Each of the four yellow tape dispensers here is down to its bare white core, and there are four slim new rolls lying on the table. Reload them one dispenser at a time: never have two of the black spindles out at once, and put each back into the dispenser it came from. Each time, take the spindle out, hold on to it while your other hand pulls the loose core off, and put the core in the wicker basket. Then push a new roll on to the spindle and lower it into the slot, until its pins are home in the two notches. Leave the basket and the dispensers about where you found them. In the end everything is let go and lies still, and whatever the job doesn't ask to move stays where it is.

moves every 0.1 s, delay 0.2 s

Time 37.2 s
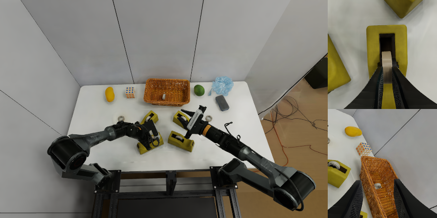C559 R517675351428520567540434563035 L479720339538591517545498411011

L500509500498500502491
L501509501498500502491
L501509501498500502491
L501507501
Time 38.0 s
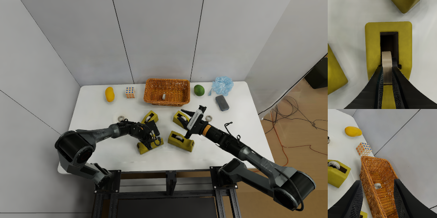C559 R517675351428520567540434563035 L479724339534593513545496411011

hold
L501501500500500500519
L501501500500500500519
L500501500500500500513
hold
L500486502500499500500
L499473503
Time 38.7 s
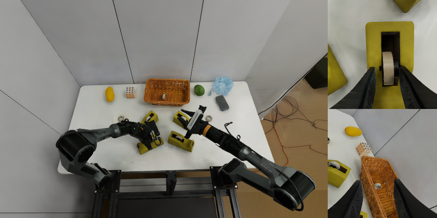C559 R517675351428520567540434563035 L479725339534593513546496411028

L494469523501491500500
L487472541502485500500
L482486558503477499500
L480498564503475499500
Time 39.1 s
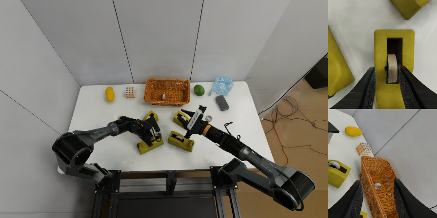C559 R517675351428520567540434563035 L478717346534593517552497415028

L482506555501479500500
L485506547502485500500
L491502528502492500500
L495500514501496500500
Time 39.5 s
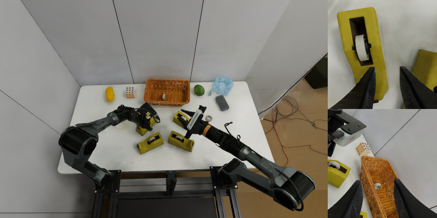C559 R517675351428520567540434563035 L472718364529592527571498430028

L497499505
L498499502
L498498501
L498498501
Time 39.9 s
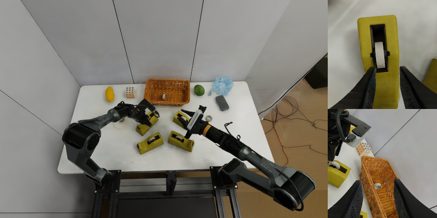C559 R517675351428520567540434563035 L472718367528592528574498432028

L498499501
hold
hold
hold
hold
